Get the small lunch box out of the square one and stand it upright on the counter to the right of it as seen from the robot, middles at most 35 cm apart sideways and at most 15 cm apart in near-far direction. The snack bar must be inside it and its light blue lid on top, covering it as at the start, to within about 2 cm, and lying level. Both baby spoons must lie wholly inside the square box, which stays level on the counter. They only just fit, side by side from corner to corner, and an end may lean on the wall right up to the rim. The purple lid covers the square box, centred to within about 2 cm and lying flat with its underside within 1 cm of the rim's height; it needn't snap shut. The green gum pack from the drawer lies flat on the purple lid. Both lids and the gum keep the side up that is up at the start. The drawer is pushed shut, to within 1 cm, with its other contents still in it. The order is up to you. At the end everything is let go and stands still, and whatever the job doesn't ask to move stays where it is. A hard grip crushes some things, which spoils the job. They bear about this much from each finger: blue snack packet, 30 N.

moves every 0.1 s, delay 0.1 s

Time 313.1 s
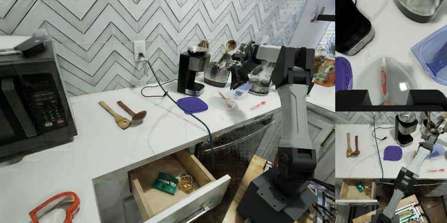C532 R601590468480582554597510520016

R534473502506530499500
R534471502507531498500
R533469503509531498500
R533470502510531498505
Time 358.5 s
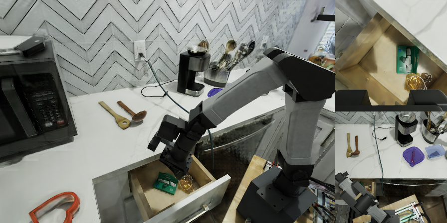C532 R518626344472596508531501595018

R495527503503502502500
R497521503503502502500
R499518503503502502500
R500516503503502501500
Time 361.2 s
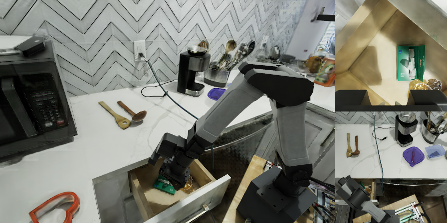C532 R519641343471595511533499594018

R516496470
R513491472500501504500
R514490472498501503500
R515491473497501502500
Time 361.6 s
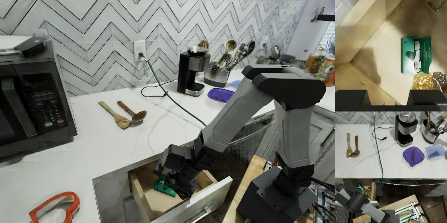C532 R524642334471595515532495594017

R502493488498501505506
R489495503499501509506
R473497519501501516521
R460499529504500523517
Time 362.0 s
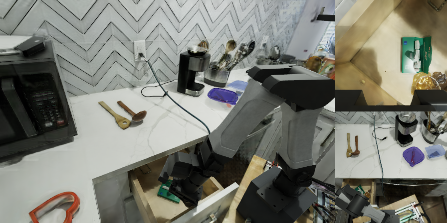C532 R528642331471595513532496595026

R458499526504500523511
R450499527506499527516
R449497530508499528518
R500500500500500500512
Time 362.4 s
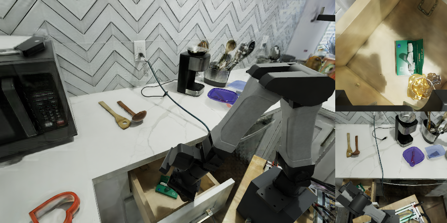C532 R525642338464591519536495593058

R500500500500500500500
R510495497499500494500
R505493499
R504493500
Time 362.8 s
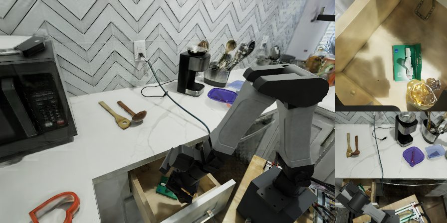C532 R524644339462591519536496593058

R503493500
R501493502500499499500
R499492504
R497492505501499500500
R495492506501499501500
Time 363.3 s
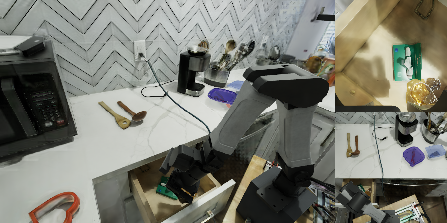C532 R524644339463591519536495593058

R493492508501498502500
R491491509502498503500
R489492511502498504500
R486492511502498505500
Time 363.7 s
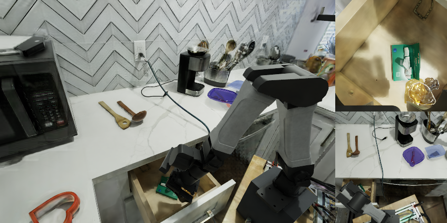C532 R524644340463591519536495593058

R485492511502498506500
R482493510503498507500
R481494510503498508500
R482495510503498508500
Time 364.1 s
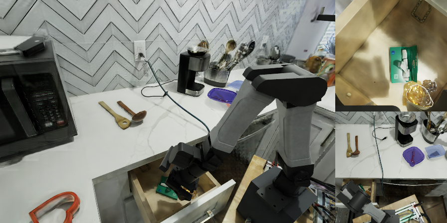C532 R523643341462590520536495593058

R483497510503498508500
R484500511503498507500
R487502510503498506500
R490504510503498505500
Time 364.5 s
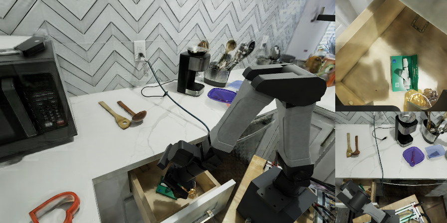C532 R519643343455587521536496593058

R490504510503498505500
R492504510503498505500
R493505510503498505500
R493505510504498505500
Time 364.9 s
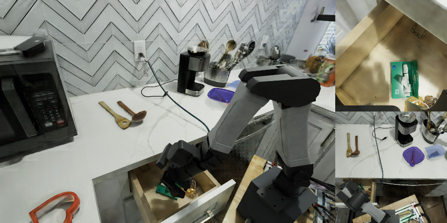C532 R516643344451585522535496593058

R496506509503498504500
R496506509504498504504
R496505510504498504500
R497505509503499503500
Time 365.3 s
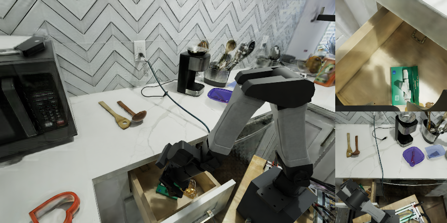C532 R514644345447582523535496594060

R496504510504499504500
R496505511504499504500
R497505510504499504500
R497505510504499504500
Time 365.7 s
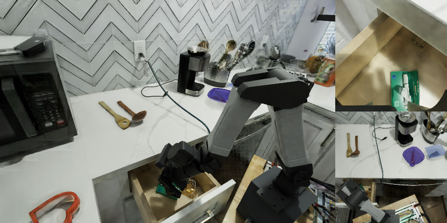C532 R512645346444579524534496594061

R497504511504499505500
R496504512505499505500
R496504513505499505500
R495503513505499506500
